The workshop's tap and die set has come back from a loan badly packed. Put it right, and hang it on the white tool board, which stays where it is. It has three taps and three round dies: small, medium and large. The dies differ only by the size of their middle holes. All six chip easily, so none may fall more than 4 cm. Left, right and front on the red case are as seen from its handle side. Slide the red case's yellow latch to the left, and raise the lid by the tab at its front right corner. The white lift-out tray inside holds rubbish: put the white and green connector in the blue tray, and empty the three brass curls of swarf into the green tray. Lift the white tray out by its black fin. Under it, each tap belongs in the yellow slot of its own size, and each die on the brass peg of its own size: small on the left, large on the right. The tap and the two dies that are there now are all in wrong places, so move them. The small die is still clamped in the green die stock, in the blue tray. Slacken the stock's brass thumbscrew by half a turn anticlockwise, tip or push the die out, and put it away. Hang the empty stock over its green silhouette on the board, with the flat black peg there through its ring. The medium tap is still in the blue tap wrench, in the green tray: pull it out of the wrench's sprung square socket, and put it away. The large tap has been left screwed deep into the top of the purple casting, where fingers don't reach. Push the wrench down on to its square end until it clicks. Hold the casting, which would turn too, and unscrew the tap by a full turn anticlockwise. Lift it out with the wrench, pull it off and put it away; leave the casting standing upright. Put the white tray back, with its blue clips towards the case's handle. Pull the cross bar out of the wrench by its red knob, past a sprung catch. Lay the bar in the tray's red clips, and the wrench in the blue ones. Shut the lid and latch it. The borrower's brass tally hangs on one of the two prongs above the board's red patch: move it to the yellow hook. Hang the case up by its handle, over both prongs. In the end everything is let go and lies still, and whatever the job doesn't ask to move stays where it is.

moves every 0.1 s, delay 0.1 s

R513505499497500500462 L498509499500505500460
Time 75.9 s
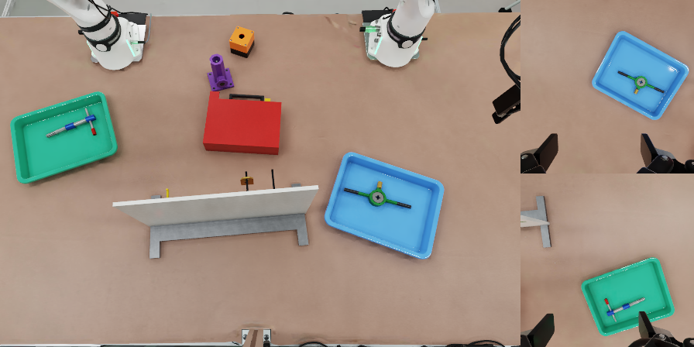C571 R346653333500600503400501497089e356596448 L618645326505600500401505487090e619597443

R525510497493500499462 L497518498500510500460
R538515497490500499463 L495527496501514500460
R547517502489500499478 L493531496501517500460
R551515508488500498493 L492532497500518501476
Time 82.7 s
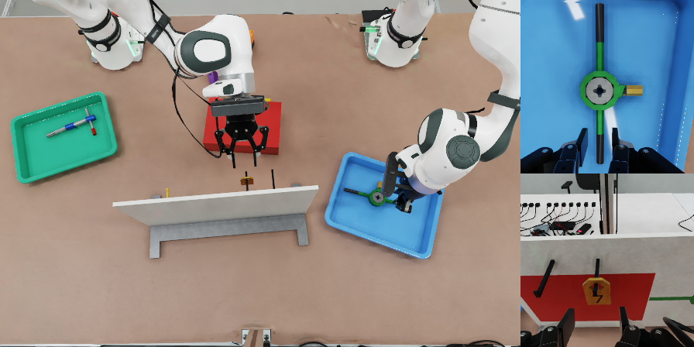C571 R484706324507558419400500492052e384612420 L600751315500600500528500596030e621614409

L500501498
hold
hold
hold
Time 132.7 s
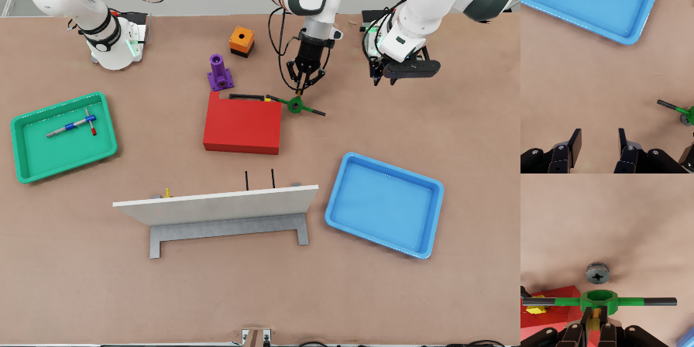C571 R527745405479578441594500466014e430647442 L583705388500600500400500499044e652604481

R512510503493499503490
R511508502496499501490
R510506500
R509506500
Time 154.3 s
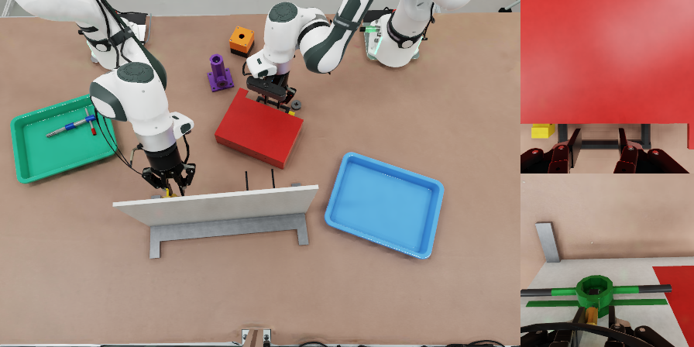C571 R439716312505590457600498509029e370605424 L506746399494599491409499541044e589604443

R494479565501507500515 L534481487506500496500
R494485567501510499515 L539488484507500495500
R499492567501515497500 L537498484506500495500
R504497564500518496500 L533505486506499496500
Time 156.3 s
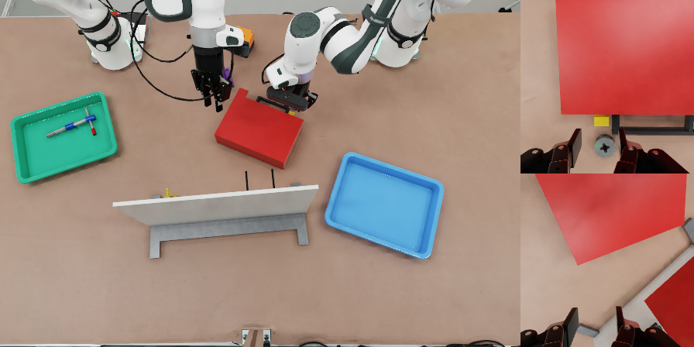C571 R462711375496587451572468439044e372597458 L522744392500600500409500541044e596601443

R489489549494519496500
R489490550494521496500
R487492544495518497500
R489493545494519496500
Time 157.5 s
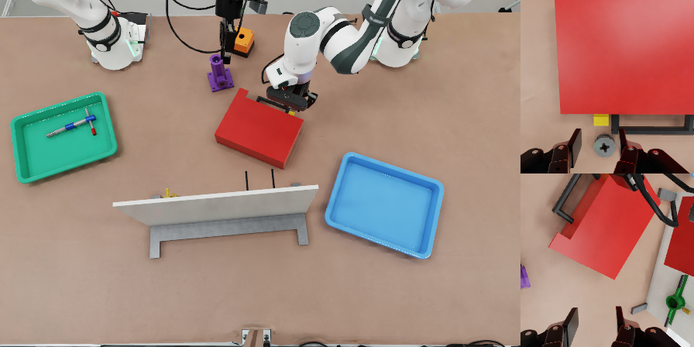C571 R469708412484575436517438423044e377599461 L522744392500600500409500541044e596601443

R516546520495523492500
R518555517497522493500
R513550514498517497500
R511548509497515498500
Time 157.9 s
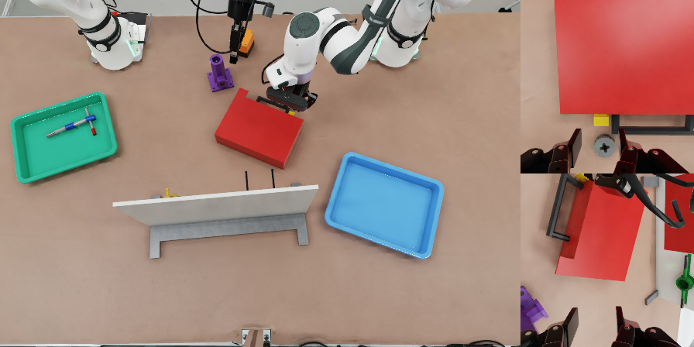C571 R475721416479573435492432427044e390605442 L522745392500600501409500541044e595601443

R509540505495513498500
R508532502493511498500
R507525502493509499500
R503514503495506500500
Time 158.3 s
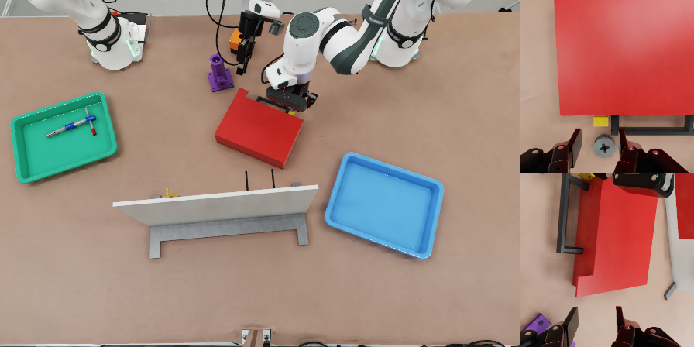C571 R479734416474571434480430432044e402615433 L522745392500600501409500541044e595601443

R501509502496505501500
R500506501497504501500
R499505500496504501500
R498505501497503501500
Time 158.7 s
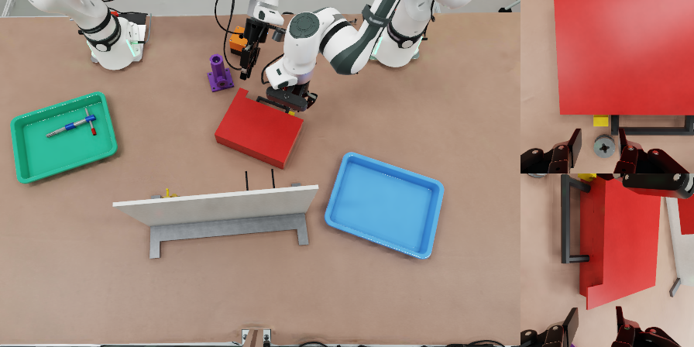C571 R481738415472570434475428435044e408620431 L522745392500600501409500541044e595601443

R497505502497502502500
R497504502497502502500
R497503502497502502500
R498503502497502501500
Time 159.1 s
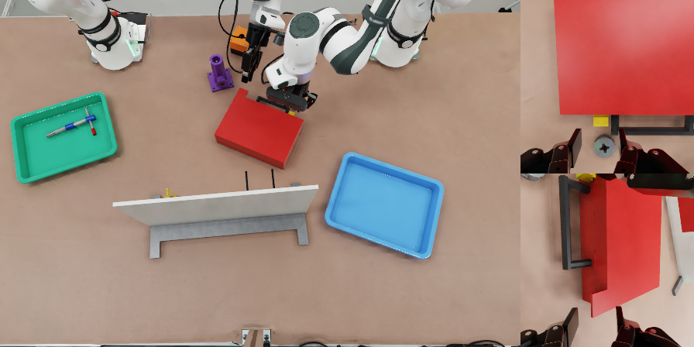C571 R482742415471569433472427437044e410623431 L522745392500600501409500541044e595601443

R497500503498501502500
R495497504
R494495504499500503500
R494493503498500503500
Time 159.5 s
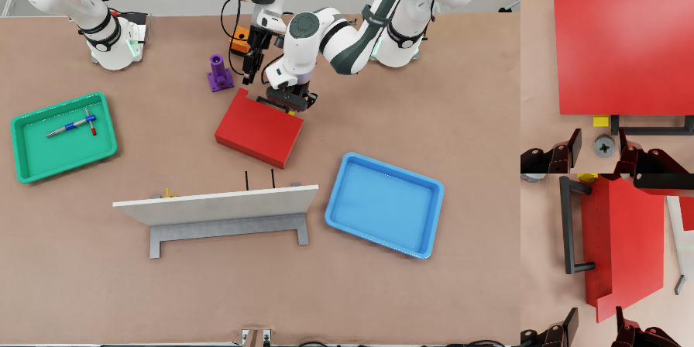C571 R483744415471569433471427438044e412625431 L522745392500600501409500541044e595601443

R494493503498500503500
R494493504498500503500
R495494504
R496496504
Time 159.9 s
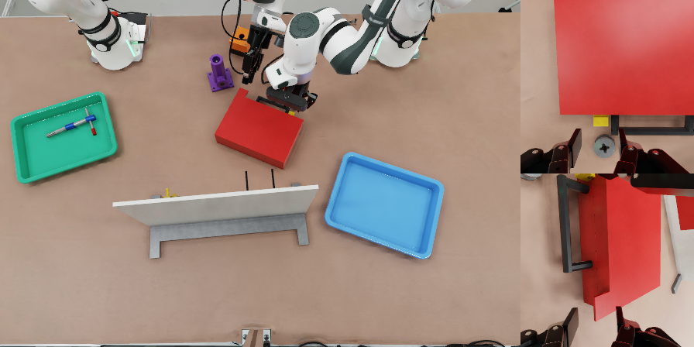C571 R482742415470567432472426439044e412625431 L522745392500600501409500541044e595601443

R497497502
R497498501
R497498501
R498499501
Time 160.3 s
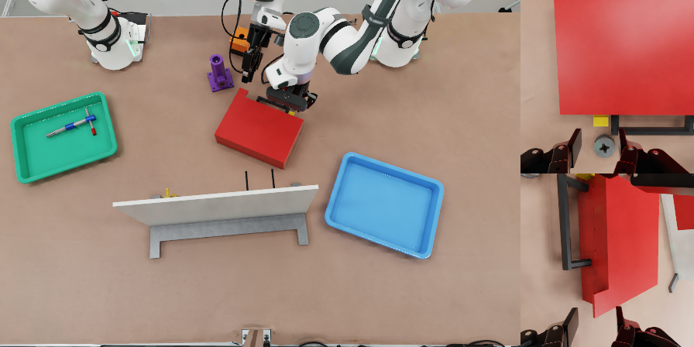C571 R482742415469566432473425440044e412625431 L522745392500600500409500541044e595601443

R498499501
R498499501
R498499501
R498499501
R498499500
R498499499
R499499499
hold
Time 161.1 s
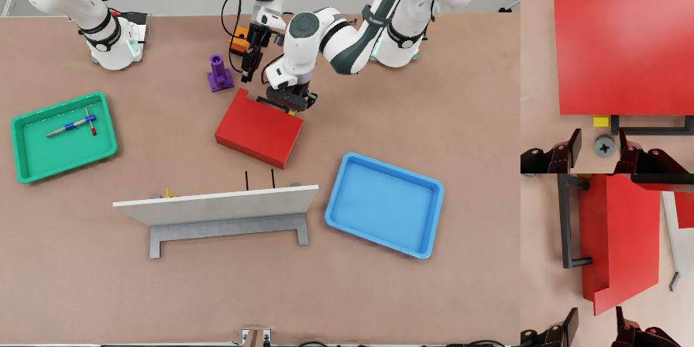C571 R482742415469567432472425439044e412625431 L522745392500600500409500541044e595601443

hold
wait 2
R497503494 L501508499
R494508487 L503516498
R492513483 L503523498
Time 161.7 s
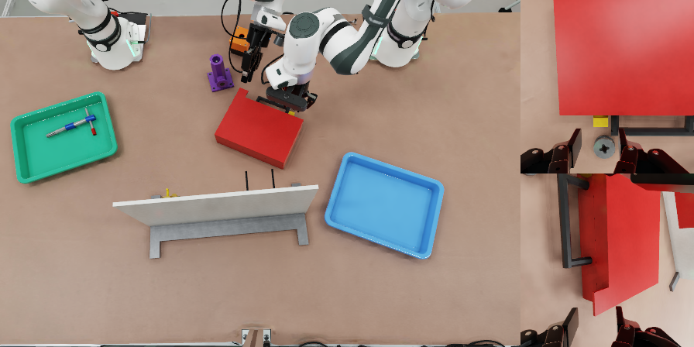C571 R481742415468567432472426439044e412625431 L521745392500600500409500541044e594601442

R491517480 L504526499
R493520481 L504526500
R495520482 L503522501
R498517485499497498500 L503516501
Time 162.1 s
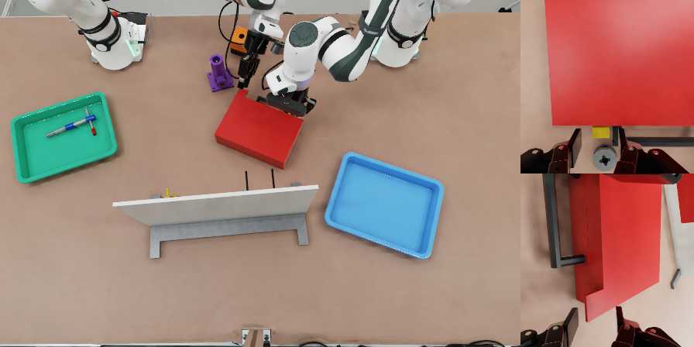C571 R478745410466567434472426439044e411625429 L522753392500600500409500542044e591604439

R500516487499497498500 L502509500
R501515489499497498500 L502503500
R502515489498497498500
R503515490498497498500 L501498499
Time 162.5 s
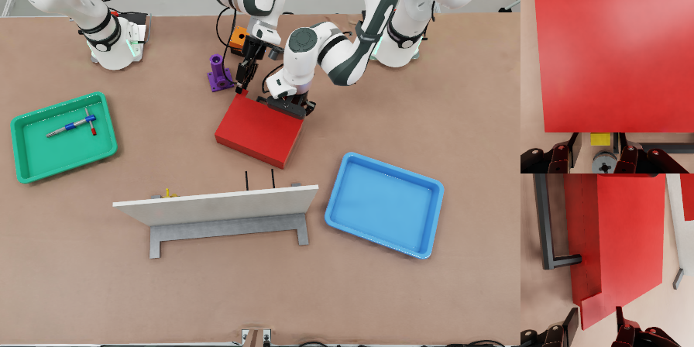C571 R476747408466567434472426439044e411625428 L522756392500600501409500542044e589605438

R503516492498497498500 L501498499
R504518494499497498500 L501498499
R505517495499497498500 L501498499
R505516496499497498500 L501498500
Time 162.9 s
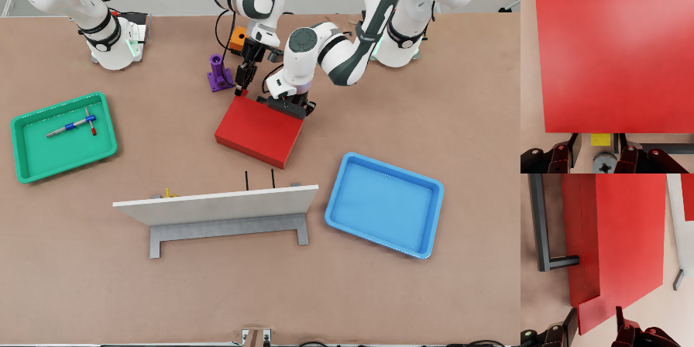C571 R476749407466567434472426439044e411625428 L522756392500600500409500541044e589605438

R505514496498497498500 L501498500
R506513496498497498500 L501498500
R506512496498497498500 L501498500
R505512496498497498500 L501498501
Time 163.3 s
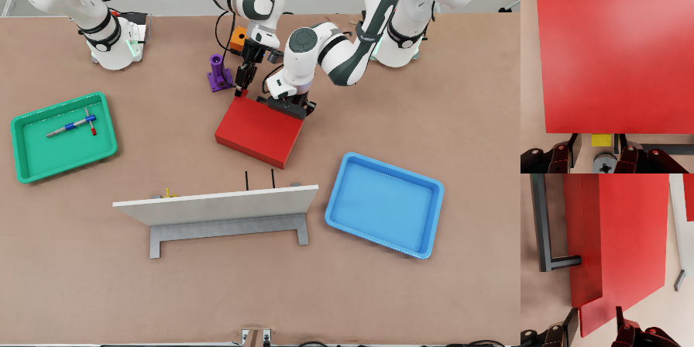C571 R476749406467567434473426439044e411626427 L522756392500600500409500541044e589605438

R504511498 L501498501
R502508500 L501498501
R502504501 L501498501
R502502501 L501498501
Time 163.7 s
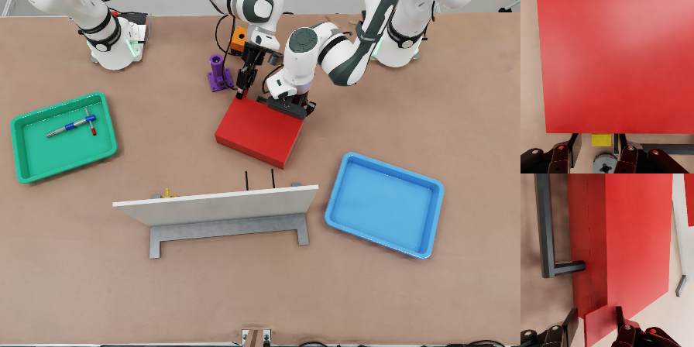C571 R477752406469567432473425439045e412627427 L522756392500600500409500541044e589605438

R502502501 L501498501
R501502501 L501498501
R501502501 L501498501
R501502501 L501498501
R501502501 L501498501
R501502501
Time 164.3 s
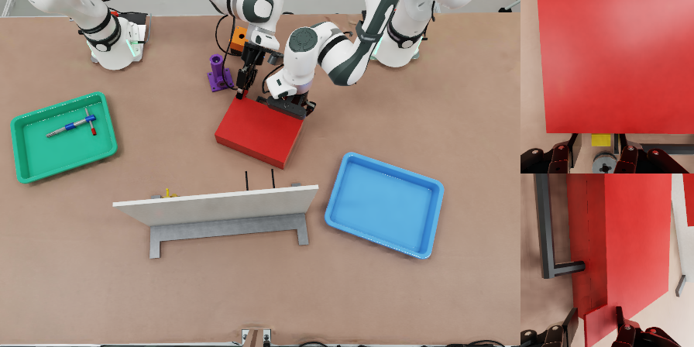C571 R477752406469567432473425439045e412627427 L522755391500600500409500541044e589605438

R501502501 L502500501
R501502501 L502500502
R501502501 L502501502
R501502501 L502501502
R501502501
R501502501
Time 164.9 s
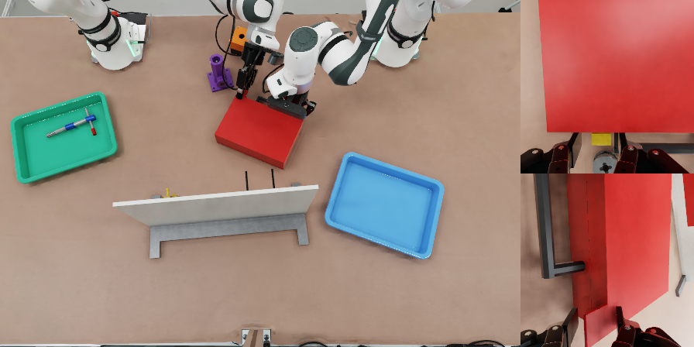C571 R477752406469567432473425439045e412627427 L522756392500600500409500541044e589605438

R501502501
R501502501
R501502501
R501502501 L503499498
R501502501 L506499497
R501502501 L508499495
R501502501 L511499493
R501502501 L512499492
R501502501 L512499491
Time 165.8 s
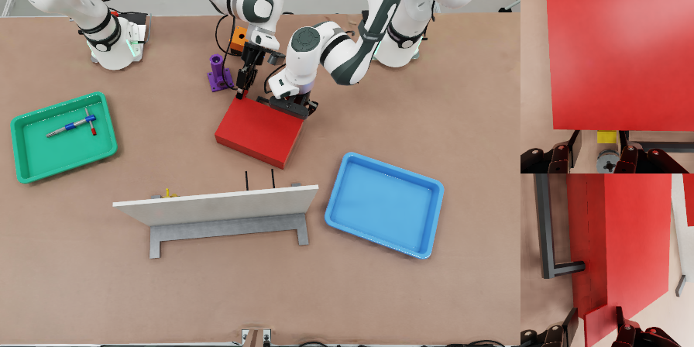C571 R477752406469567432473425439045e412627427 L524755391500600500408500540044e590604438

R501502501 L512499491
R501502501 L512499491
R501502501 L510499491
R501502501 L511499491
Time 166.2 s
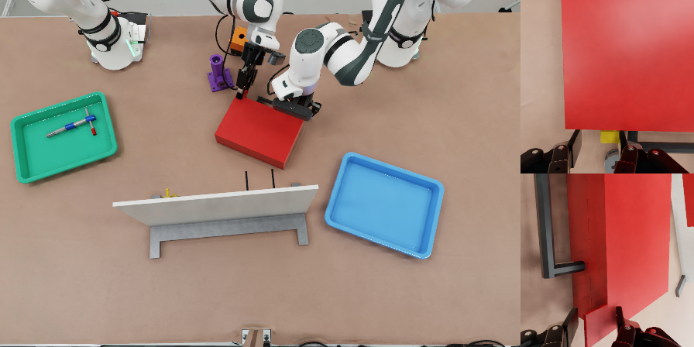C571 R477752406469566432473425440045e412627427 L527755390500600501408500540044e591604438

R501502501 L511499491
R501502501 L509499491
R501502501 L507499492
R501502501 L505499493
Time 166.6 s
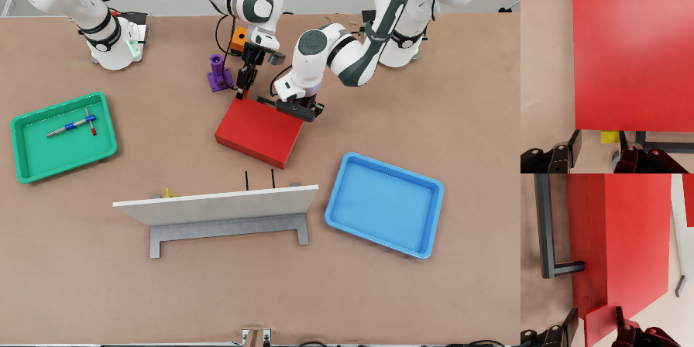C571 R477752405469566432473425440045e412627427 L529755389501600501408500540044e592604438

R501502501 L504499494
R501502502 L503499494
R501502502 L503499495
R500502502 L502499496
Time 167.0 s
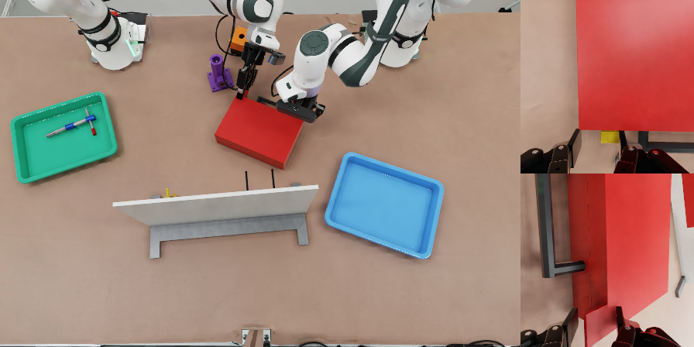C571 R477752405469566432473425440045e412627427 L529755388500600500409500541044e592603438

R500502502 L501500498
R499502502
R499502502
R499502502
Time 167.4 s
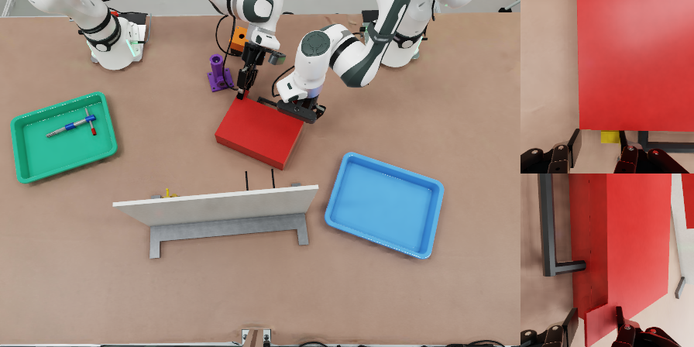C571 R478752405470566431473425440045e412627427 L529755387500600500409500542045e593603438

R499502502 L496494501500500500500
R499502502 L492488503500501500500
R499502502 L491473504
R499502502 L491460506
R499502502 L492463507
R499502502 L498462503501508499512
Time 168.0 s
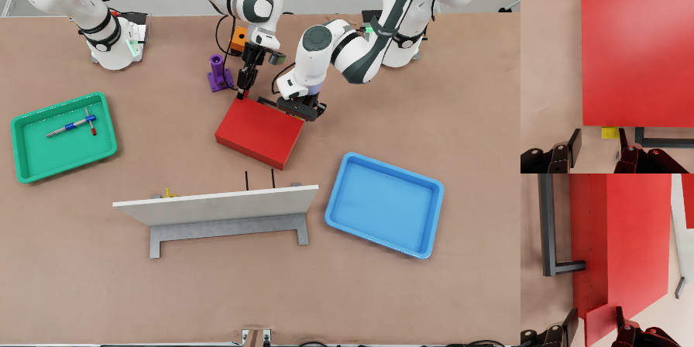C571 R478752405470566431473425440045e412627427 L529747386499600499409500542045e597601441

R499502502 L503465500502516499512
R499502502 L510473496502522498511
R499502502 L514478492502524498500
R499491501503502499500 L516483490502525499500
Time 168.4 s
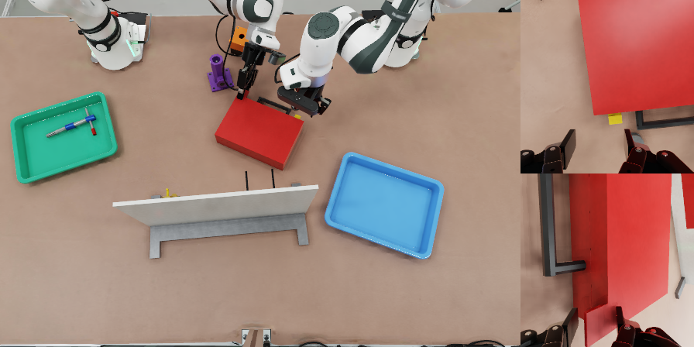C571 R478752405470566431473425440045e412627427 L532737384499600499419500559056e603598446

R500479500505502498500 L516486491502526499500
R500467497508502497500 L516487492501526499500
R499456495509502496500 L515486493501526499500
R494445490509501497500 L515485493501526499500
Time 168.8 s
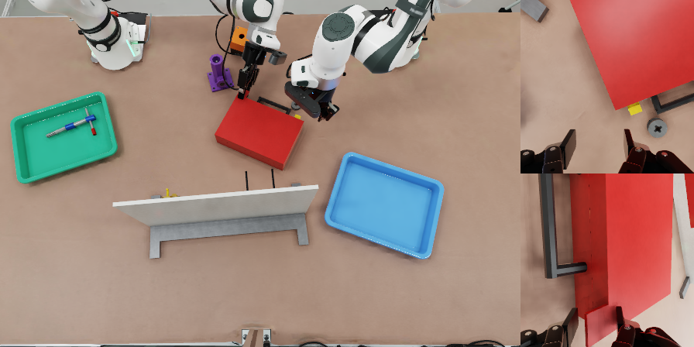C571 R479750405471571436469429436045e409625426 L538733379499600499438500578056e607597448

R488440487508500498500 L515484493501526498500
R483440485508499498500 L515484492501526498500
R480441482507499498500 L514484491501526498500
R478442479507499498492 L514484491501526499500
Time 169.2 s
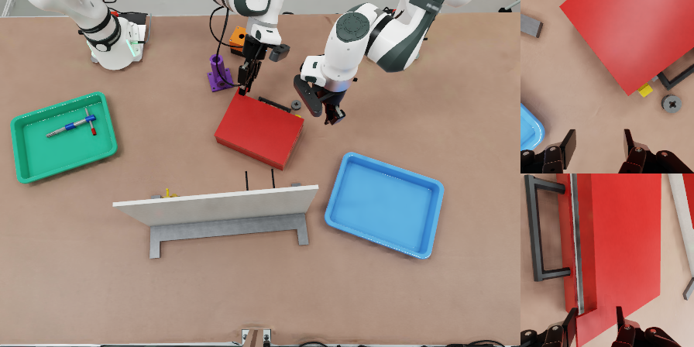C571 R480738403474579444465438429045e400617427 L544729375499600499461500592056e611596450

R476444477506499498492 L514484490501526499500
R475446476506499499480 L512486492501523498500
R474448475506499499487 L509487493501520498500
R473451473506499499483 L503491497501513498500
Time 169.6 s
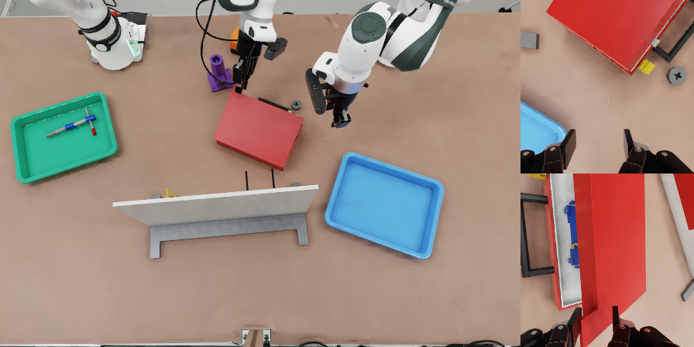C571 R478726397478585452463447424025e389608431 L550725371499600499485500599056e614596451

R471454471505499498494 L499494499501507498500
R470459470505499498495 L496497501501504498500
R469462469505499499500 L495498501
R469467468505499499500 L495498501
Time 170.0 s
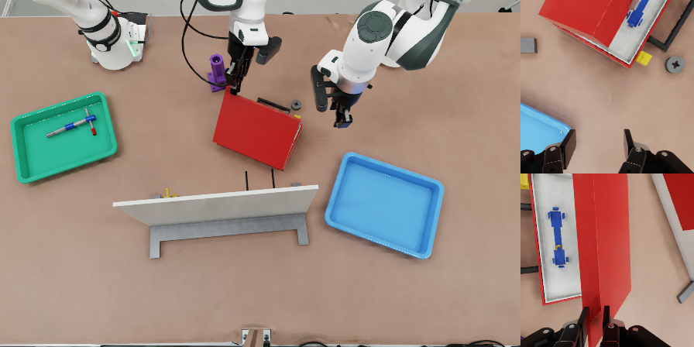C571 R474717387482590460461456419019e381603437 L551724370499600500491500600056e615595452

R470470468505499499500 L495498501
R470474468505499499500 L494498500
R471476467506499499500 L493498499
R471479467506499499500 L494499499
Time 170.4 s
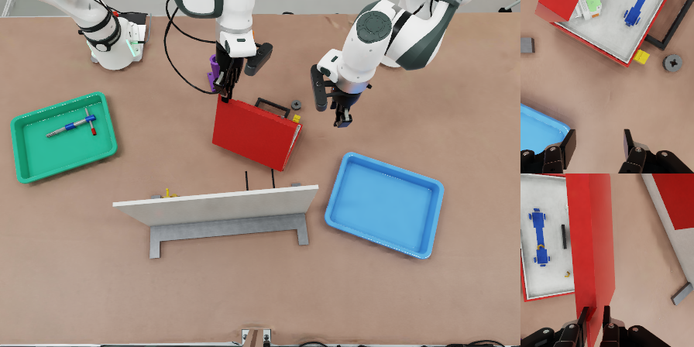C571 R468712377485593467459464416019e377600441 L551723371500600501492499600056e615595452

R472481466506499498500 L496501499
R473484466506499498500 L499502498
R475485466506499498500 L500503498
R476489466507499498500 L500504498
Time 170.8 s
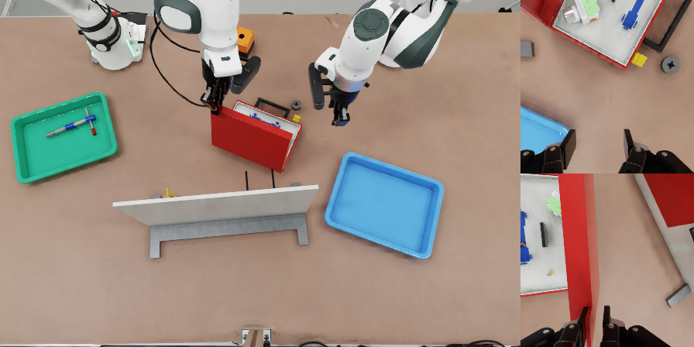C571 R462710366488596473458471414019e375600440 L550723371500600501493499600056e615595452

R477493467508499497500 L500504497
R485493478506498498500 L500503498
R490497481507498497500 L500503498
R495499484507498497500 L499502498
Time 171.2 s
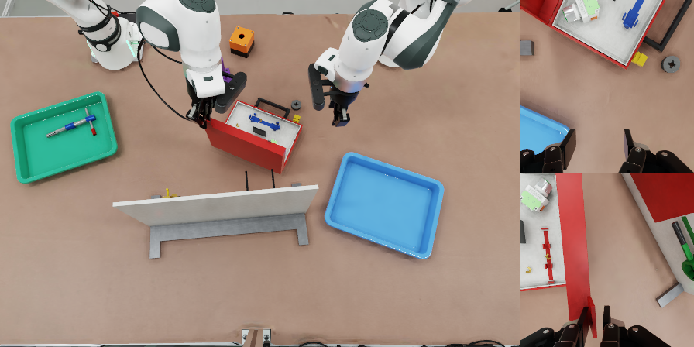C571 R454710356489597477457475413019e373600438 L550723371500600501492499600056e615596452

R497500485507498497500 L499501498
R499499487507498497500
R500500489507498497500
R501499491506498497500
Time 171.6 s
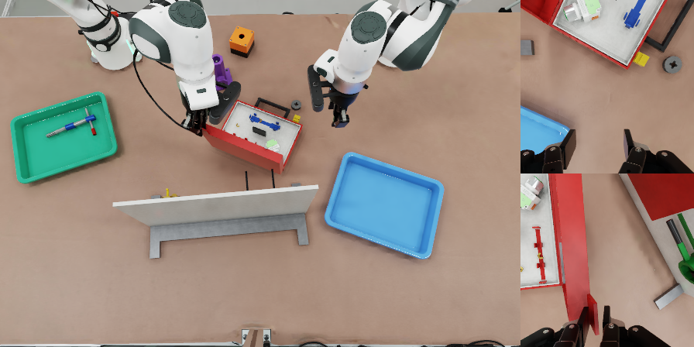C571 R452711352491598481457479412019e372601435 L550724371501600501492499600056e614596451

R501498492505498498500
R501497493505498498500
R501497493505498498500
R500498493505498498500
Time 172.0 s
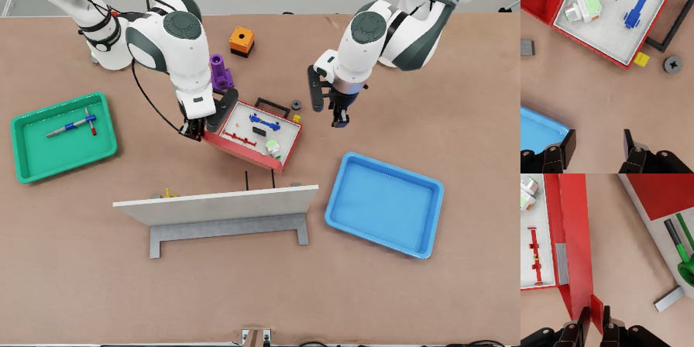C571 R451713349492598483457481412019e372602432 L550724371501600501492499600056e614596451

R500498493505498498500
R501497496505498498500
R502495498505498498500
R503495501504498498500
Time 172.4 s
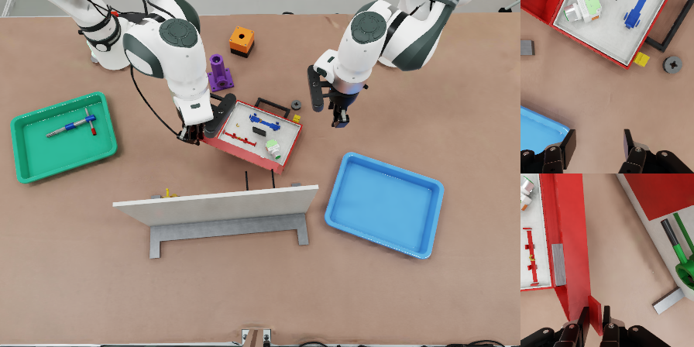C571 R450714347493599485457483412019e371603430 L550724371501600501492499600056e614596451

R503494502504498499500
R503494502503498499500
R503494502503498499500
R502494502503498499500
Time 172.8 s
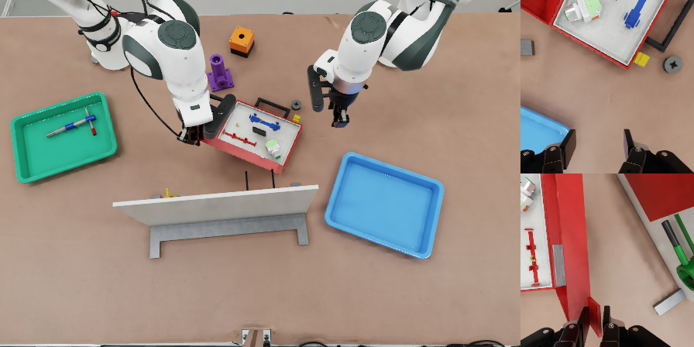C571 R451713347494599486457484411019e371603430 L550724371501600501492499600056e614596451

R500495501
R500497501
hold
R501500502
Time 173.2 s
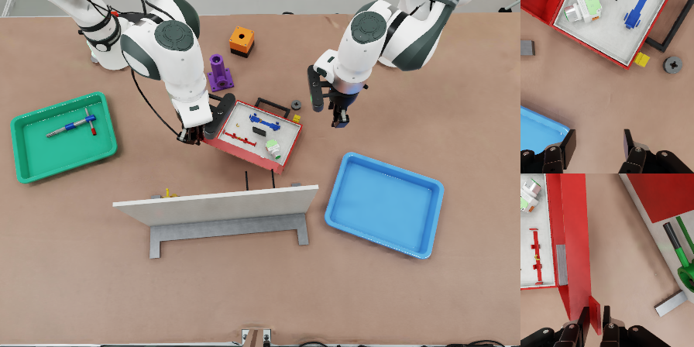C571 R451712347494599487458486410019e371603430 L550724371501600500492500600056e614596451

R501500502
hold
hold
hold
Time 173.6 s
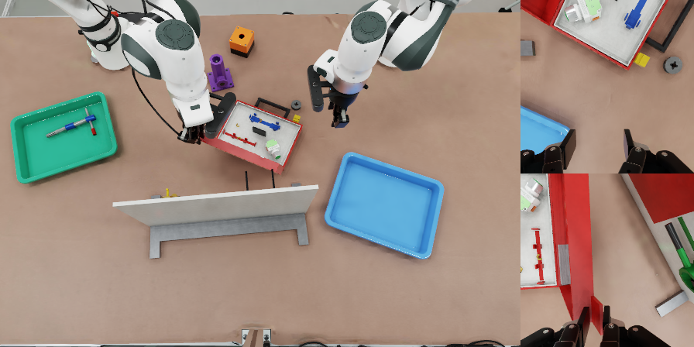C571 R451712347494599488458486410019e371603429 L549723371501600500492500600056e614596451

hold
R500490500500500500510 L494502499500505500500
R500479500500500500510 L488504498500510500500
R499469499500499500510 L477508495500518500500
R496461499 L467512492500523500500
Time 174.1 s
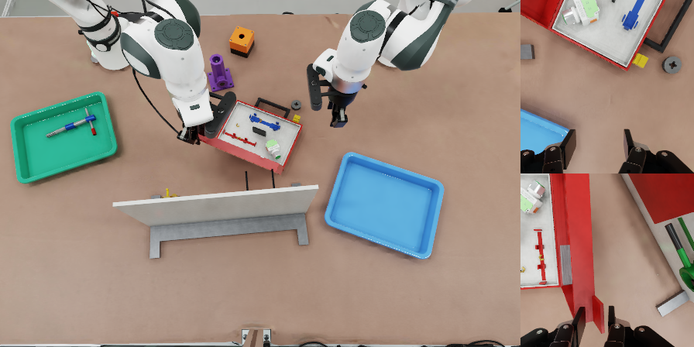C571 R452709348495599490458489410029e371603430 L548723371500600500499500600056e613596450

R480463500500499500500 L460516488500526500500
R464467502501499500500 L455519486501526499500
R461476502 L462517488502520499500
R452484504500500501500 L463516488502518499500
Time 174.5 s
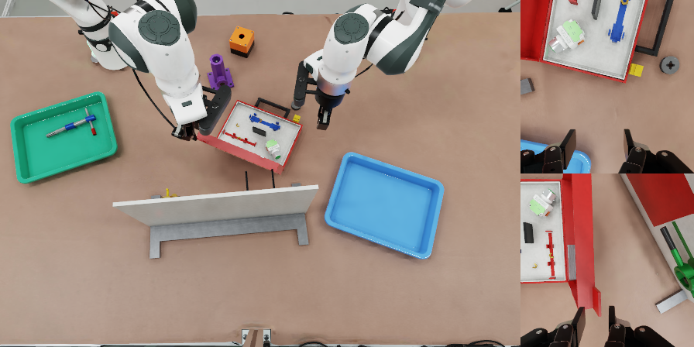C571 R449700347499600494460494409029e370601434 L538726369500600498523502597056e607597446

R448492508501501501500 L463515489502518500500
R441495510502501501500 L462514489502519501500
R451495508 L470511492503514501500
R452494507499501502500 L465513491503516501500
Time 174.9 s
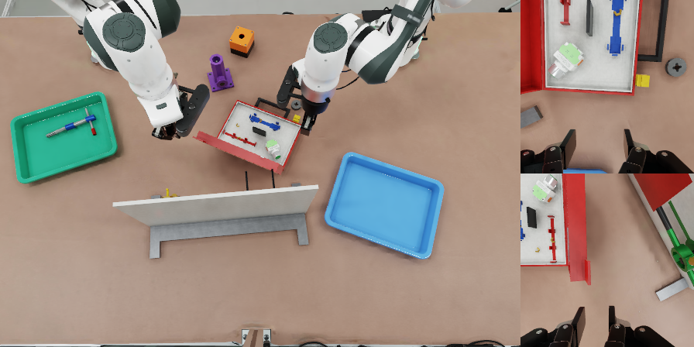C571 R437700348501600500460501408029e369599440 L530729366501600497539502592056e600600441

R453493509500501501500 L458515490503520501500
R461494509 L463514493503517501500
R469494506498501502500 L458517492503519501500
R479494505497501503500 L458519492504521500500
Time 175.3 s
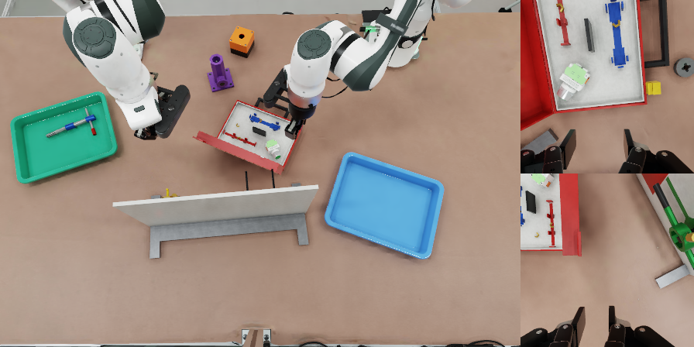C571 R429699348502600503460504408029e368598445 L521732363501600497555502584056e594603437

R485495506497501503500 L465516493504517501500
R487495505497501502500 L466518494504517500500
R488495505496501502500 L470518495504518500500
R489494504496501502500 L472516496504518500500
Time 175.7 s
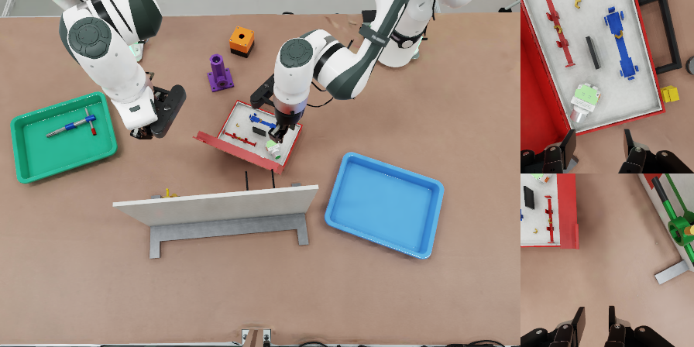C571 R427699349502600503460504409029e369597447 L512736361501600497569502572056e588607433

R492494502496501502500 L476516497504517500500
R497495500497500501500 L481515498504516500500
R501497499 L485514498504514500500
R503500498 L487513498503513500500
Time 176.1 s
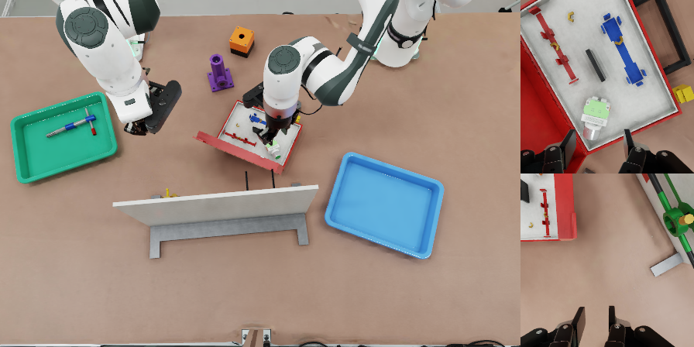C571 R424697350499600500459499409029e369597451 L507739361500600497580501560056e585610430

R503502498 L490511498503510500500
R502503498 L491511499503510500500
R502503498 L492511499503511500500
R503502498 L492512499503512500500
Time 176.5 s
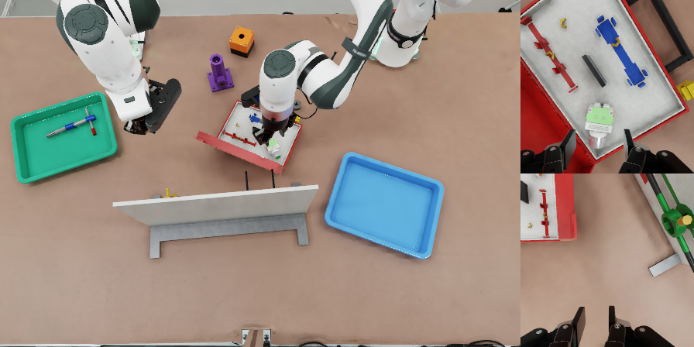C571 R424697350499600499459499409029e369597452 L505741361500600498585501552056e583612428

R503502498 L494511498502509500500
R503502498 L495509497502506500500
R503502498 L495506497502504500500
R503502498 L495505497502503501500
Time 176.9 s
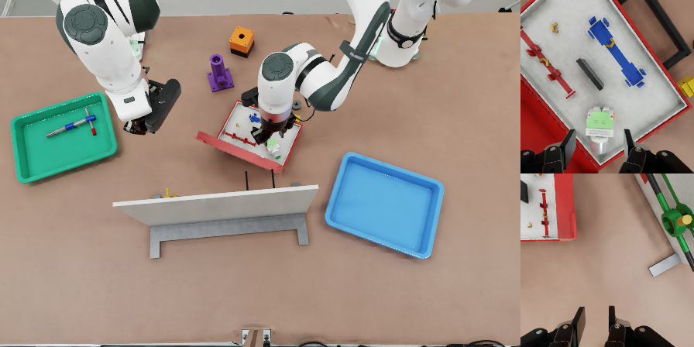C571 R424697350499600499459499409029e369597452 L505743361501600498588500547056e582613427

R503501498 L496504497502502501500
R503500498 L496504497
R503499498 L497504498
R502498498 L497504499
